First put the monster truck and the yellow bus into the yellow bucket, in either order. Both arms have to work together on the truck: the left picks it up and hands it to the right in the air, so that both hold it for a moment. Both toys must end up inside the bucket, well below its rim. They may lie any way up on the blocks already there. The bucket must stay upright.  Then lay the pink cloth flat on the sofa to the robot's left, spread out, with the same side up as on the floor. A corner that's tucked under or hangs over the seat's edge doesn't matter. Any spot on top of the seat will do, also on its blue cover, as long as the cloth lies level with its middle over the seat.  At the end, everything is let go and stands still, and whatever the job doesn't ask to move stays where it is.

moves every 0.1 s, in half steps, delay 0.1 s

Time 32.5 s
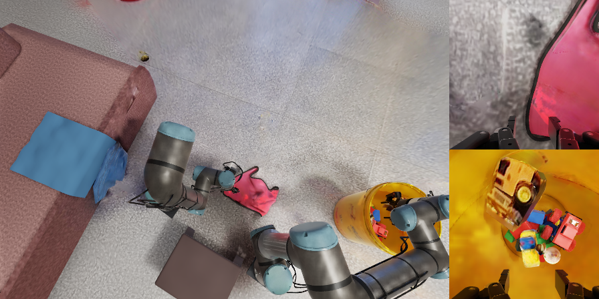C573 R678758259499600500501500400059 L503835294500600500587500450043

R497334499
R497368499
R497410499
R497444499
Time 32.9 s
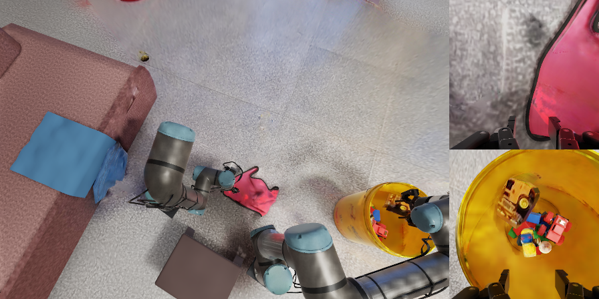C573 R677739259499600500501500400059 L503835294500600500587500450043

R498466501
R500480500
R500488500
R500492500
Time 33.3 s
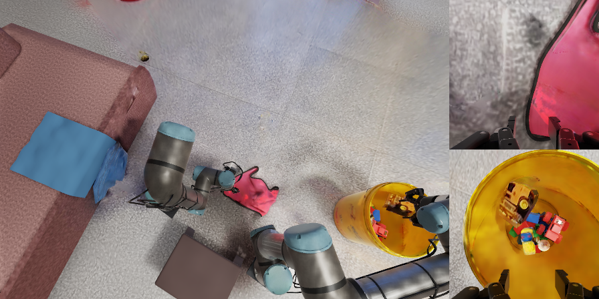C573 R677736259499600500501500400059 L503835294500600500587500450043

R500494500
R500496500
hold
hold
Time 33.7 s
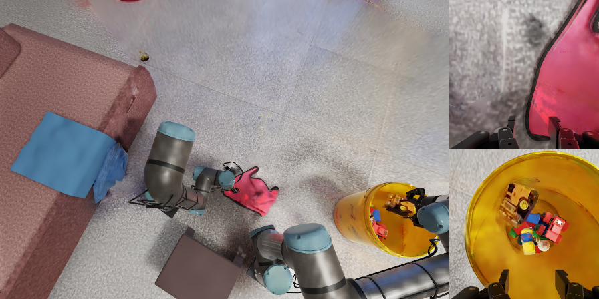C573 R677735259500600500501500400059 L503835294500600500587500450043

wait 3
L504508503500502500500
L505516506500506500500
L508522507500508500500
L511526508499510498500
L512528510499510498500
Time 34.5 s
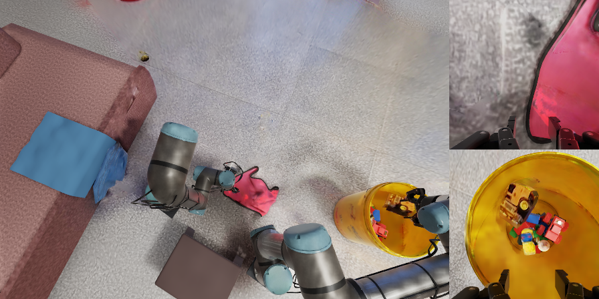C573 R677735259500600500501500400059 L503837295500600500585500448043

L512530510500510500500
L512528510500510500500
L508530507500506500500
L506530503
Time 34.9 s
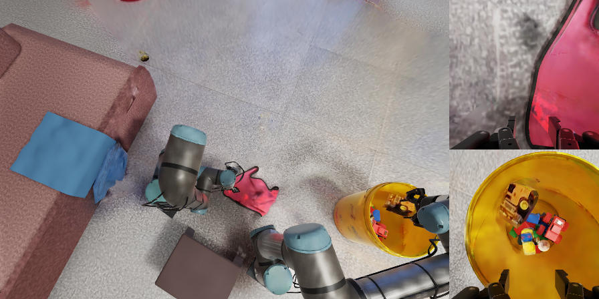C573 R677735259500600500501500400059 L504840296500600500583500444043

L504532503
L503532501
L503524501500500500460
L503516501500500500460
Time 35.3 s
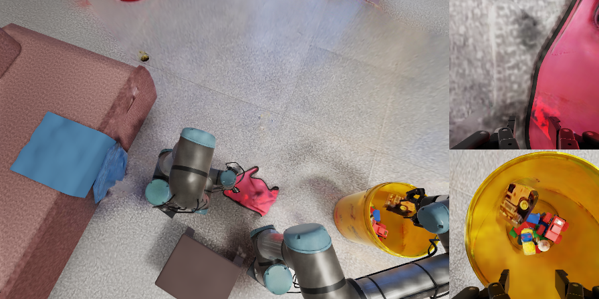C573 R677735259500600500501500400059 L504844296500600500583500444043

L503508501500500500460
L503504501
L503502501500500500470
L500500500500500500485
